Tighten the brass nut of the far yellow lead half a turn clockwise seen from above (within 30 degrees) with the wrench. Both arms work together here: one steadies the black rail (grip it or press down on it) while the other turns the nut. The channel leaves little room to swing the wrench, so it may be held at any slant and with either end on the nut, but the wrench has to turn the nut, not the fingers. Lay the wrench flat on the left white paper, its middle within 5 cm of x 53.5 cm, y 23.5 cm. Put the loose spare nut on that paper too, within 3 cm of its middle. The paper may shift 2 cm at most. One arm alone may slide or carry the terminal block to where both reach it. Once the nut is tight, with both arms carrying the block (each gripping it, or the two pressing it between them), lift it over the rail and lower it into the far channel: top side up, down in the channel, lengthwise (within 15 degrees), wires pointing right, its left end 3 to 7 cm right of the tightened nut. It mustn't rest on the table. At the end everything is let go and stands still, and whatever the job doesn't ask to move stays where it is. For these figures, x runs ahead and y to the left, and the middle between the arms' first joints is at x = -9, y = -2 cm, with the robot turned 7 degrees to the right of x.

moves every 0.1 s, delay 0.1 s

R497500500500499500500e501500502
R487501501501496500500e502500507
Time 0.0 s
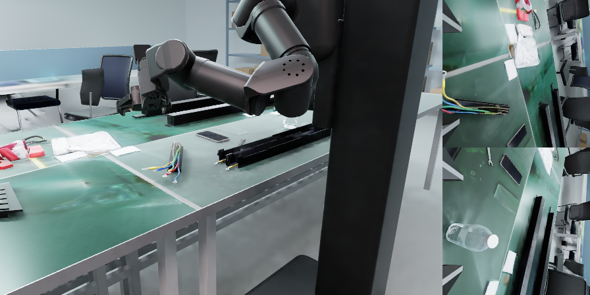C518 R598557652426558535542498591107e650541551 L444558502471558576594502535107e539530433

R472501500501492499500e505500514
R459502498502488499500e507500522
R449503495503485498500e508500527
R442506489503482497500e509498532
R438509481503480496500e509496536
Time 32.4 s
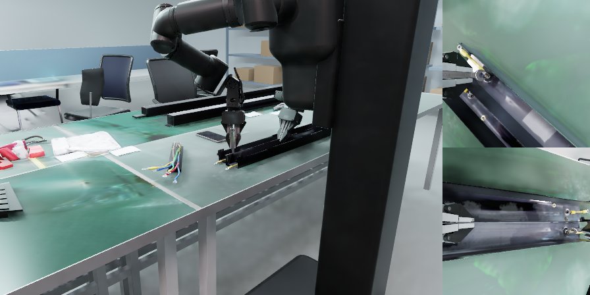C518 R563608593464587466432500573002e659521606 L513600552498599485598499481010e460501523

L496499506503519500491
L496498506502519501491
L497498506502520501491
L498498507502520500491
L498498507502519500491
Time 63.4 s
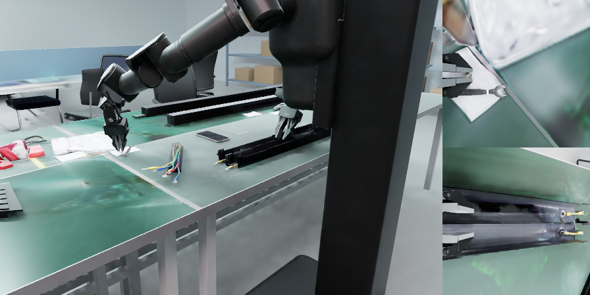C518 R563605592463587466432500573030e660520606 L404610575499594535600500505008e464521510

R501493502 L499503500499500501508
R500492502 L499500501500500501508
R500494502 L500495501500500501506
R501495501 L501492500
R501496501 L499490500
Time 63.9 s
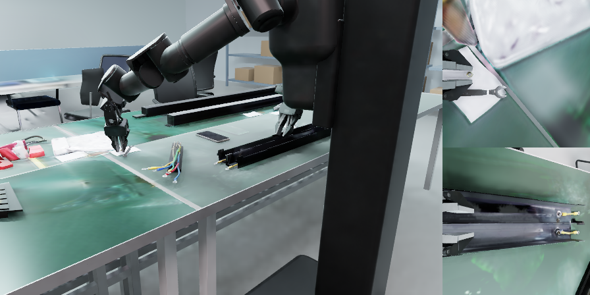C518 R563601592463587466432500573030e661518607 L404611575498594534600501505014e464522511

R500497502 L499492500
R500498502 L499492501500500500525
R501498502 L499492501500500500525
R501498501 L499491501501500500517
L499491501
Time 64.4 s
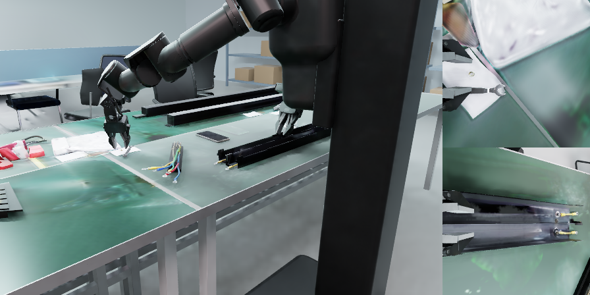C518 R563600592463587466432500573030e661517608 L404607575498594534600500504037e463521508

R500499502 L499492500
R500499502 L499494500
R500499502 L499495500
L499495500
R500499501 L499494500
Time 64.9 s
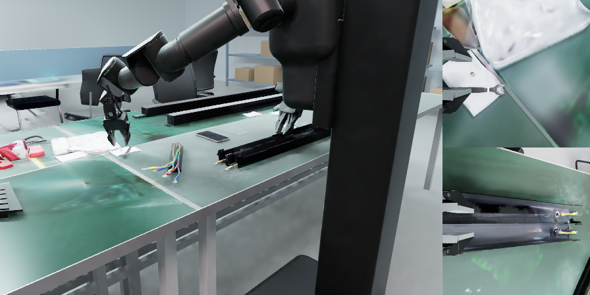C518 R563600592463587466432500573030e661517608 L404605575498594534600500504040e462520506

L499494500
R500499500 L499494501
R501499500 L499494501
L499493501
R500499500 L498493501
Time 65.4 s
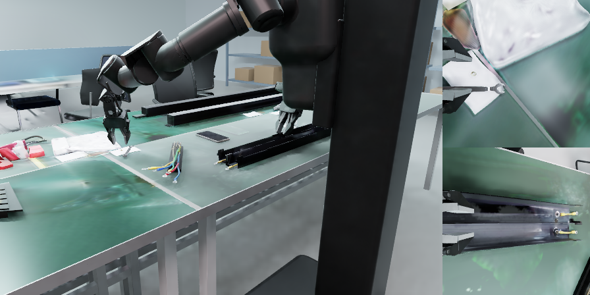C518 R563599592464587466432500573030e661516608 L404603575498594534600500504040e461520505

L498493501
R500499500 L498493501
R500499500 L498493502
L499495502
L499496501
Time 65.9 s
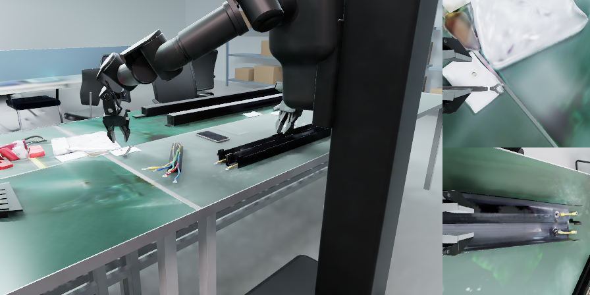C518 R563599592463587466432500573030e661516608 L404601575498594534600500504040e461519504

L498497500
L498498500
L499498501
L499498501
L499498500
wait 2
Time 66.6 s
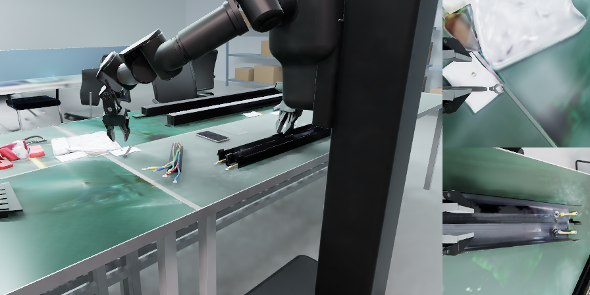C518 R563599592463587466432500573030e661516608 L404600575498594535600500505040e461519504

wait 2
L501500502e500499502
L503499506e500499503
L507500511501498500500e500498505
L513500517e500497506
L518500519501498500500e499496507
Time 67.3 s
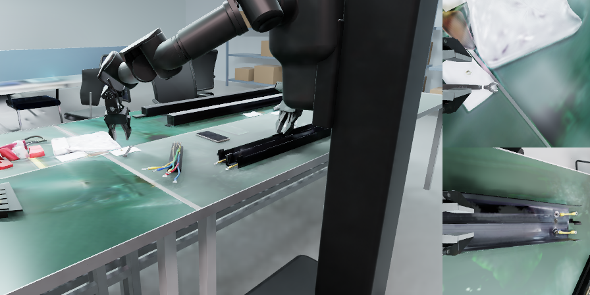C518 R563599592463587466432500573030e661516608 L405600578497593536600500507040e461518505

L523499522501498499500e499494508
L526501520499498499500e499493510
L529501518497498499500e500493511
L535502515496498499500e500492511
L538503511495498499500e499491510
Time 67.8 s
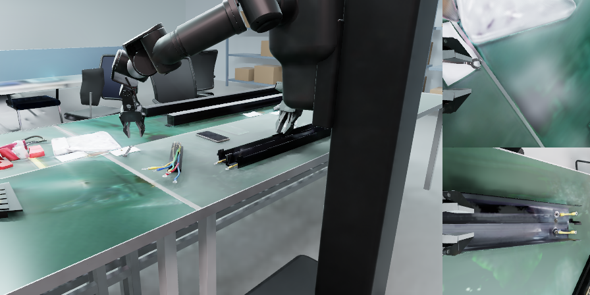C518 R563599592463587466432500573030e661516608 L418600589497594535599498514040e460515509

L540505504492500498500e500491511
L540505498490501498500e500491511
L540504492489501499500e499490510
L539504486489502500500e499490508
L537503482488503500500e499490507
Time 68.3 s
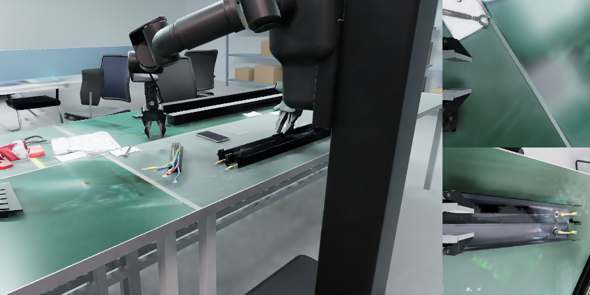C518 R563599592463587466432500573030e661516608 L438602589500598520599497516040e460510514

L534502478487504500500e500491508
L531499478488505501500e500491507
L526498478489504501500e500492505
L521498479490504500500e500493505
L516498482492504500500e500494504
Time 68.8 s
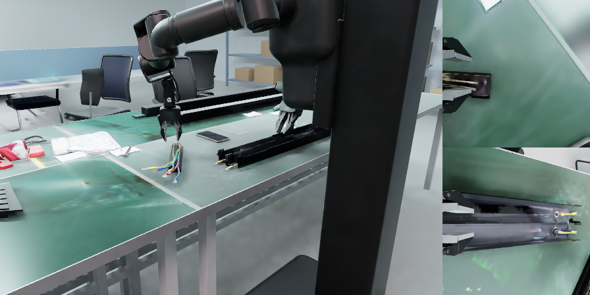C518 R563599592463587466432500573030e661516608 L455602578501600499599499511040e459506517

L511498486494503501500e500496502
L506499492497502501500e500498502
L503500497e500499501
hold
hold
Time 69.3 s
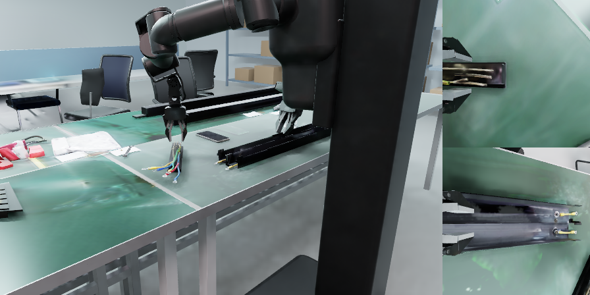C518 R563599592463587466432500573030e661516608 L459601574500600492600500507040e459504518

hold
hold
L500505501499500500522
L499509503499501500522
L500508503500501500515
L501508500
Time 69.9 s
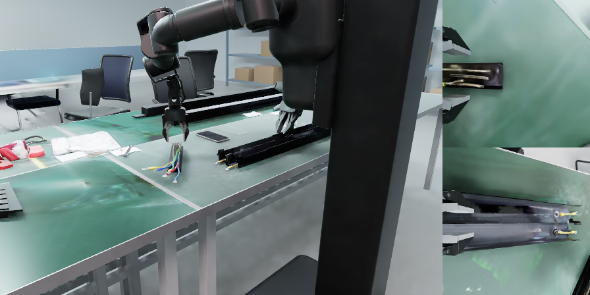C518 R563599592463587466432500573030e661516608 L459602574500600492600500507060e460505520

L500509500
L501509500e502497507
L501509500e502496506
L498506499
L498506500
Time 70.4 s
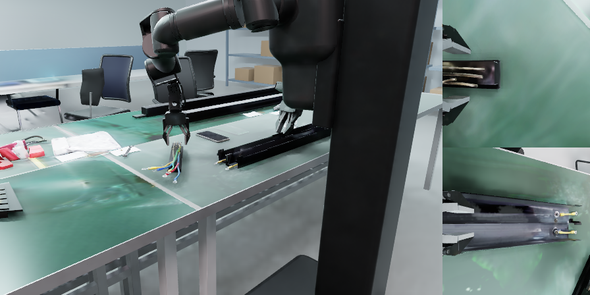C518 R563599592463587466432500573030e661516608 L459606575501600492600500507062e460505521

L500506501
L501506499
L501506499
L501506499
L501506499
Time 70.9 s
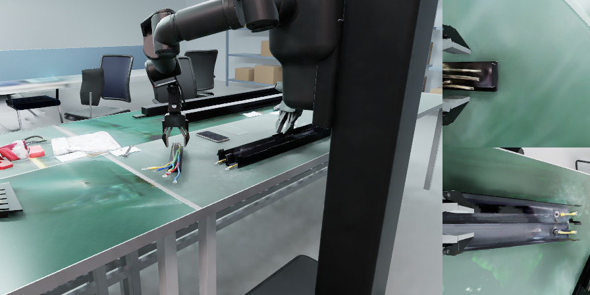C518 R563599592463587466432500573030e661516608 L459608575500600492600500507062e461505522

L501506499
L501505499
L501505499
L501506500
L501506500
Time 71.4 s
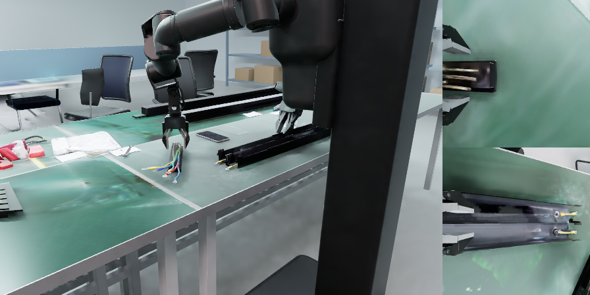C518 R563599592463587466432500573030e661516608 L459610575500600492600500507062e462506522

L501506499
L501506499
L501505499
L501504499500500500460
L501502499500500500460
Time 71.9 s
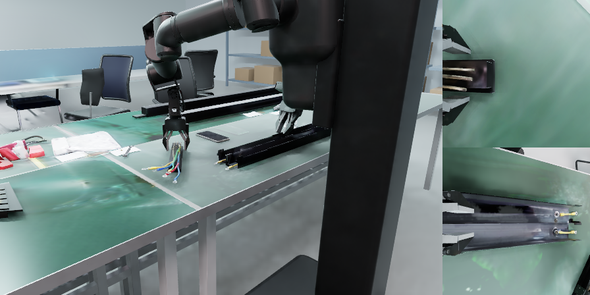C518 R563599592463587466432500573030e661516608 L459612575500600492600500507056e462507523

L501502499499500500460e501497503
L500502499499500500460e501497503
L500501499499500500460
L500501499500500500460
hold
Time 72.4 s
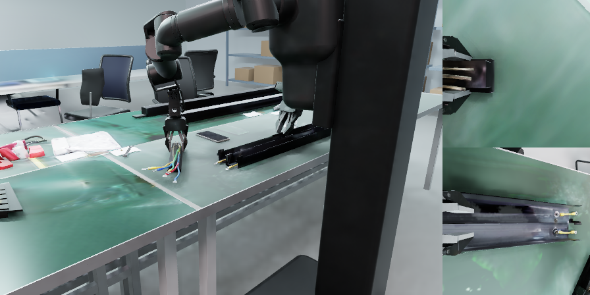C518 R563599592463587466432500573030e661516608 L459612575500600492600500507042e462506524

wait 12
R496496502501500498532 L500496499
R492491503503500496532 L500490499
R490491502503500499521 L500490500
R490491501502500499505 L497489507501493500490
R491492503503500496500 L495488510500486500490
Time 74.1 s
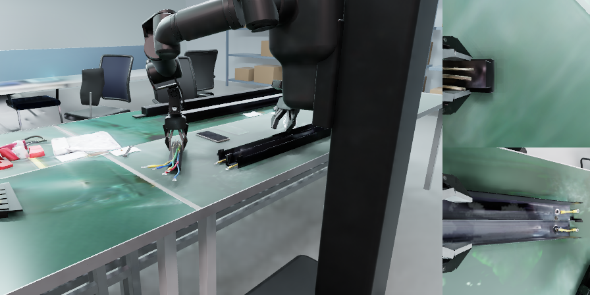C518 R561597593467589469432500573061e658519609 L459610574500600491600501509042e462506523

R490492502503500498500 L495491509500488500490
R489491502503500499500 L497493509501488499490
R490491502503499497500 L497492510501484499490
R491492501 L496493509501488500490
R490493502502500499500 L497492510501489500490
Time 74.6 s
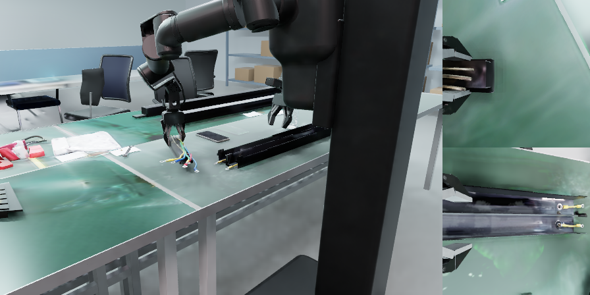C518 R558593594473593474432500573061e652524611 L456606578502600492595501532042e462506524

R490493503503500497500 L498491512500485499490
R489493501 L498493510501488499490
R488493502502499499500 L498492510501488500490
R488494504502500498500 L499490511500485499490
R489495502 L499492510501488499490
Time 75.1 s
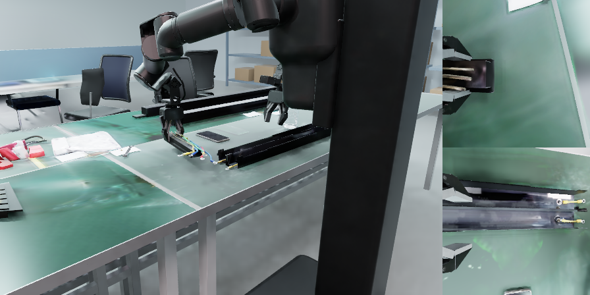C518 R554590596477595478432500573061e645528614 L455602582504600492585501553042e463507524

R490496503502500499500 L501495510501488500490
R488495505502500497500 L504496510501485499490
R489495503 L504497508501489499490
R488496504502500500500 L506497506500489499490
R488497504 L509496506500485499490
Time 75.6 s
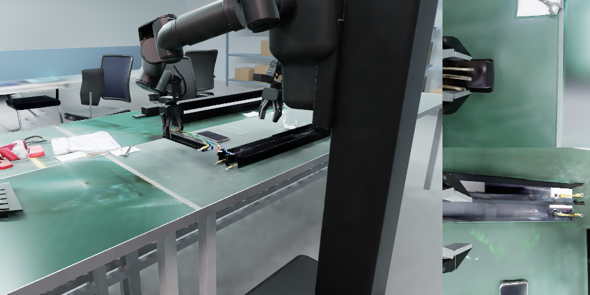C518 R549588597479596480432500574061e637530618 L455601586505600493571501570042e463509522

R489497503501499499500 L509496505501488499490
R489498505 L510497503501489499490
R486498505e485507501 L511496503501486499490
R488498504e487508499 L511497502501489499490
R488499503501500500500 L510498501501489499490
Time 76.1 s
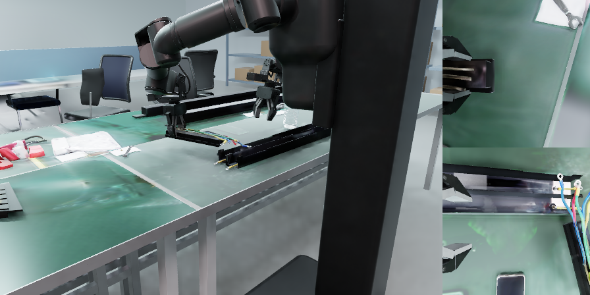C518 R544587599481596481432501573061e630532620 L459600588506600495552501585042e461511516

R486499505 L511497502501486499490
R487499504 L510497501501488499490
R487500505 L510498501501489499490
R486500505 L510499500500487499490
R487499504 L511499500500488499490
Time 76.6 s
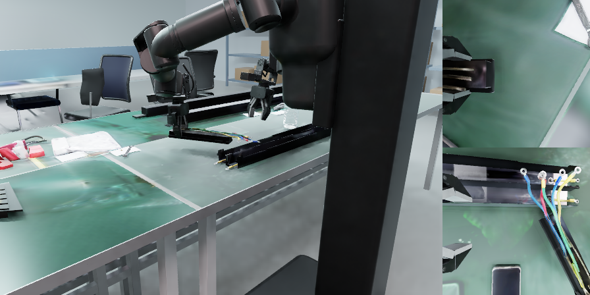C518 R538587601481597482432500574061e624534620 L463600588507600497532501595042e460514511

R487499504e488507497 L511499500501488499490
R486500504e488508496 L510498500501486499490
R488501503 L510499499501488499490
R487500504 L510499499501488499490
R485499505 L510499499500487499490
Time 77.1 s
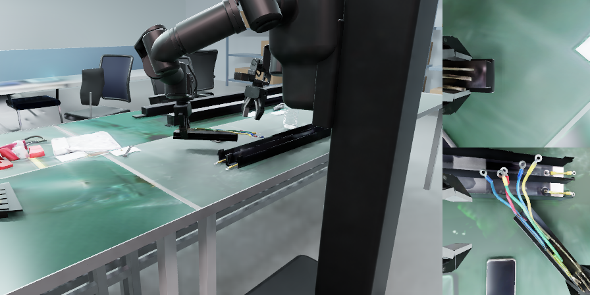C518 R532587603481597482432500574061e619536620 L467600587508600499509500600042e460517507

R487499504 L510498500500489499490
R487499504 L510498500501488499490
R486500504 L511498499501486499490
R487500504 L510499499500488499490
R488499503 L510500499500488499490
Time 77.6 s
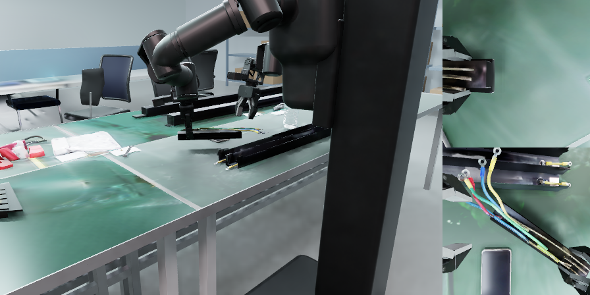C518 R525587605481597483432500574061e613536620 L471601586508600500485501599042e462520504

R486499503 L511500500501487500490
R487499503 L512500500501489499490
R487500504 L512501500501489499490
R486500504 L510501500501486500490
R487500503 L511501500501489499490
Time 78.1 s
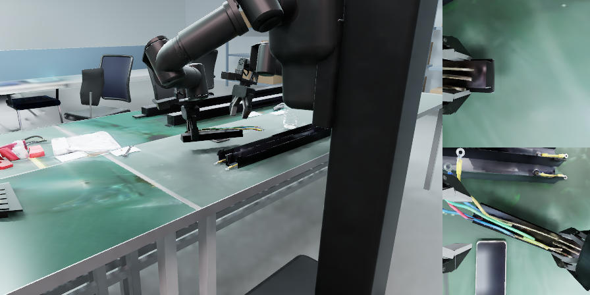C518 R519587607481597483432500574061e608537620 L475602584507600502462501593042e464524504

R493505501 L511501501501488499490
R498510500 L511501500501485500490
R500509499 L511501501501489499490
R500508499 L510501500501490499490
R499508499 L508501500501488500490
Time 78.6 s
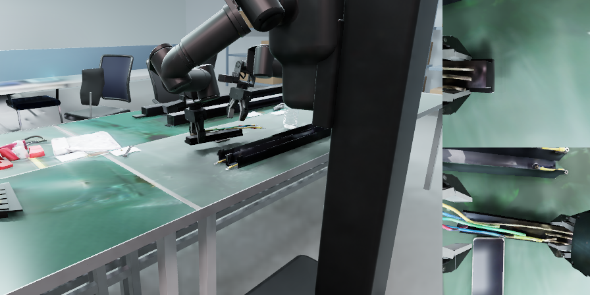C518 R517590608481597483432500573061e606537619 L479604583507600504442500582042e467529505

R499509499 L511502500501489499490
R499506499 L507500502501494499490
R500503499 L505501502
R499502499 L504502502
R499503499 L505503500
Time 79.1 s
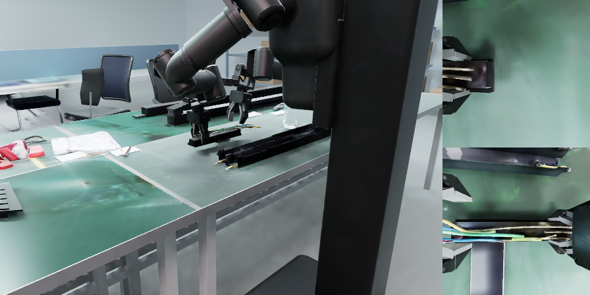C518 R517593608481597483432500573061e606538618 L482605582507600505433501574042e470532506

R499503499 L504502501
R499502499 L504502501
R499501499 L504502501e505506500
R499502499 L504502501e505506500
R499502499 L505502501
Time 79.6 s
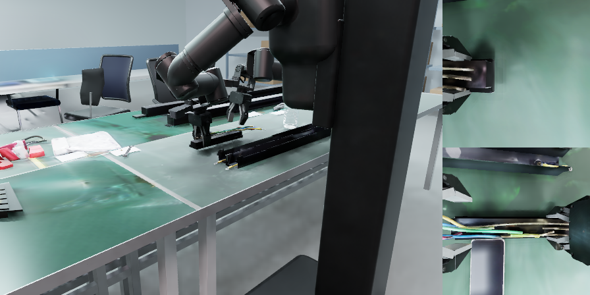C518 R517594608481597483432500573061e606539618 L484607581506600505433500574042e472534505

R499502499 L503501502
L502501502
R499501499 L502501502
R499501499 L502501502
R499502499 L502501502
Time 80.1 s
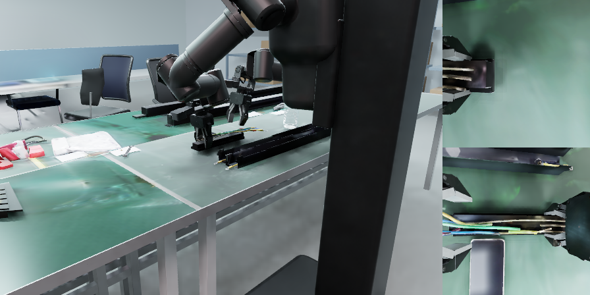C518 R517594608481597483432500573061e606539618 L486609581507600505433501574042e473535505

R499502500 L502501501
L502501501
R500501500 L503501501
R500502499 L503501502
L502500502
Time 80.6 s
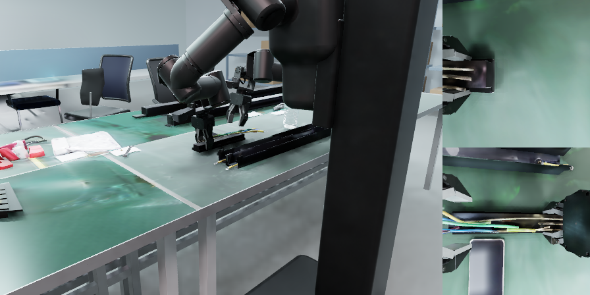C518 R516595608481597483432500573061e606539617 L486610580507600505433500574042e473536504

L501499502
L500499502
L500499502
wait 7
R500504500 L500503500
R500508500 L500506500
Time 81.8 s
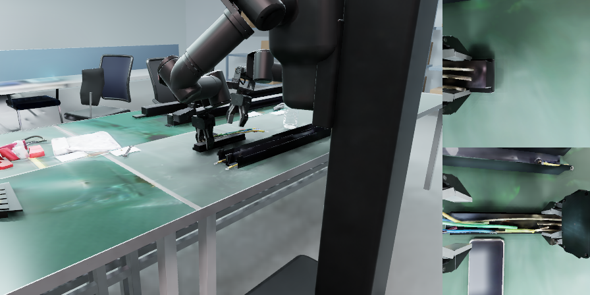C518 R516596608481597483432500573061e606540617 L487610581507600506433500574042e474536505

R501511500 L501507499
R501511500 L502506499
R501511499 L501504500499500500514
R500510499 L501502499499500500511
R500506500 L501501499500500500509
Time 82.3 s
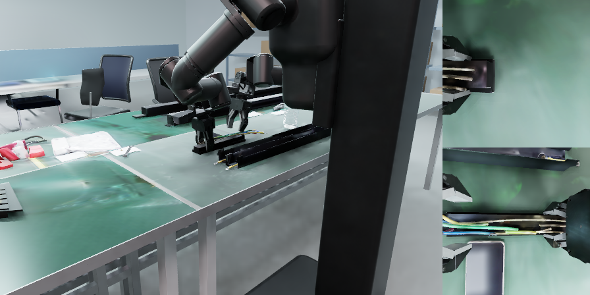C518 R516601608481597483432500573061e607541615 L487612581506600506433500574046e474537504

R499504499 L499499497503500496500
R497505497 L497498495506500493500
R496506496 L495499493505499493500
R497506496 L497499493505499493500
R497505497 L498498495505499493500e505508476
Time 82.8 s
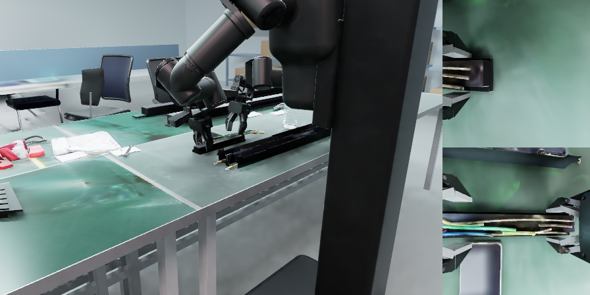C518 R515604607481596482432500573061e606542614 L486610581514598514433500574051e474537498

R498505497 L497499494504499494500e507509477
R498505498 L499500494504500494500
R498504498 L498499494504500495500
R498504498 L497499495503499496500
R498503498 L498500495502500496500e508507487
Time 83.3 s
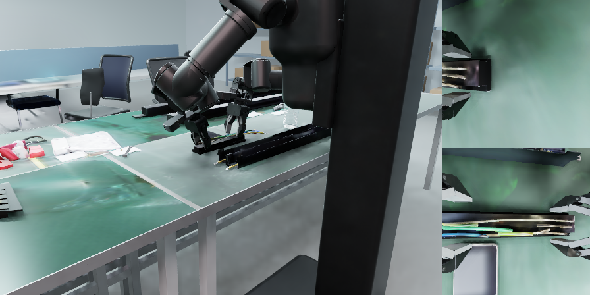C518 R514606605481596482432500573061e604543613 L485609580524595522433499574051e475539489

R499503498 L498500495503500496500e510508487
R498503499 L500502495503499495500
R498503499 L499501495502499496500
R499503498 L497501495502499497500
R499503498 L497501495502500497500e509506490
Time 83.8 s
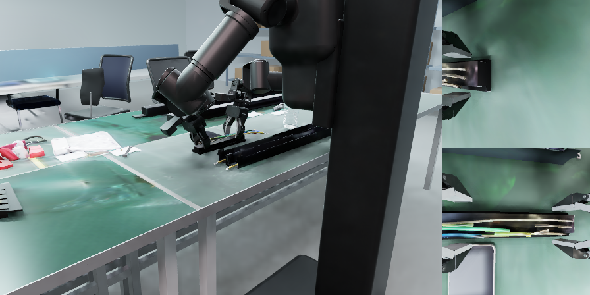C518 R513607604481596482432500573061e603544612 L484608579530591528433499574051e478541484

R498503499 L497501494502500496500e511508489
R498503499 L499501495503499495500
R498503499 L499501495502499496500
R498503498 L497501495502499497500
R499502499 L498501496e510506494
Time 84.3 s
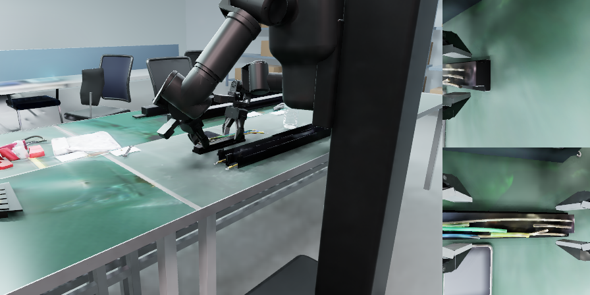C518 R512609604481596482432500573061e603544611 L483607579536587533433499574051e481543480

R500501500500500500460 L498502495500500499460e510507496
R500500500500500500460 L502503497500500498460
R501500500500500499460 L500503497499500499460
R502501498499500499460 L500503497499499500460
R502501498500500499460 L500503497499499500460
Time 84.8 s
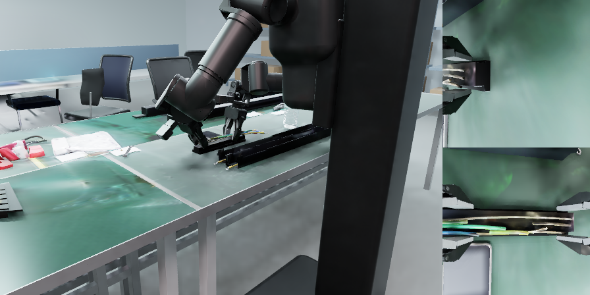C518 R511609604480597483432499574042e602544611 L483606578537586534433500574042e483544479

R502501498500500499460 L499503498
R502501498 L499503498
R501501498 L499503498
R501501498 L499503498
R501501498 L499503498
R501501498 L499503498
R501500498 L500503498
R501500498 L499503498
R501501498 L499503498
R501501498 L499502498
R501501498 L499503498
R501501498 L499503498
R501501498 L499503498
R501501498 L500503498
R504496498 L503498497
R507492497 L506494496
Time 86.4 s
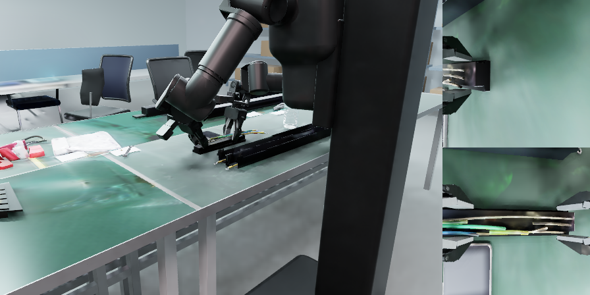C518 R512609604481597483433500574042e602544611 L483606578537586534433500574042e483544479

R509490498 L508492497
R510491499 L508492498
R507494499 L506495498
R507494499 L506495498
R509492499 L508494497
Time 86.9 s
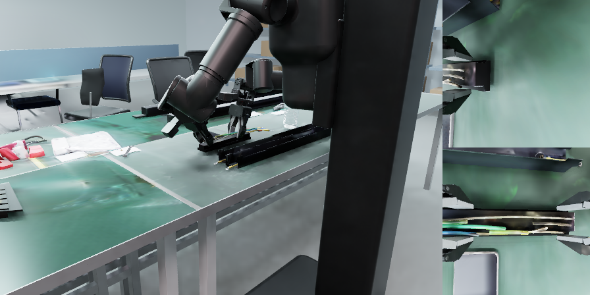C518 R517606603482597483432501574042e606543612 L488603577538586533433501574042e484545478

R508494499 L506495498
R508494499 L507495498
R510493499 L509494497
R508494499 L507496498
R508495499 L507496498
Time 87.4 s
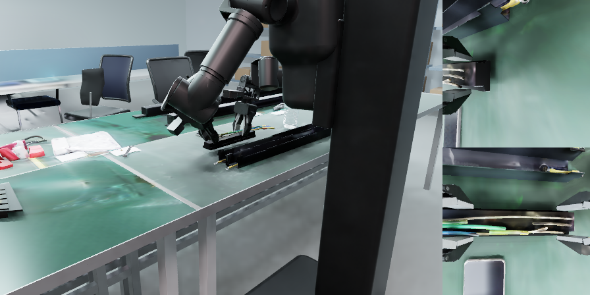C518 R522603602482597483432501574042e611542613 L494601576538586533433501574042e485545476

R510494499 L509495498
R508495500 L507496498
R508495500 L507496498
R510494500 L509495498
R508495500 L507496499
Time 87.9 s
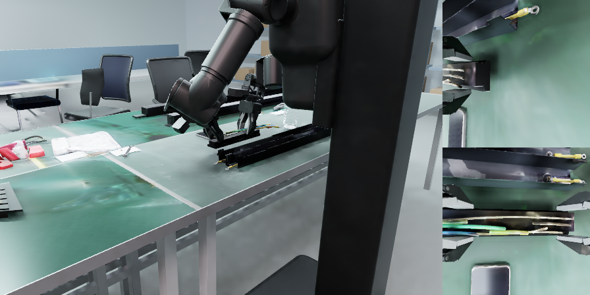C518 R527601601482597482432501574042e616542614 L499599574538587533433501574042e486546475

R508495500 L508496498
R511494500 L510495498
R509495501 L508496499
R508495501 L508496499
R510494500 L510495498
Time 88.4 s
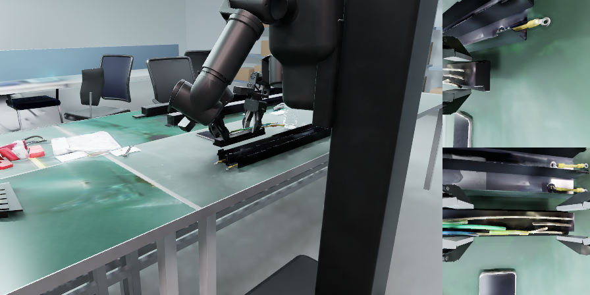C518 R532599600482597482432501573042e621540614 L504597574538587533433501574042e488547475

R509495500 L508496498
R509495500 L508497498
R511495500 L511496498e498499500
R508497501 L507497499e497498500
R507498501 L506498499
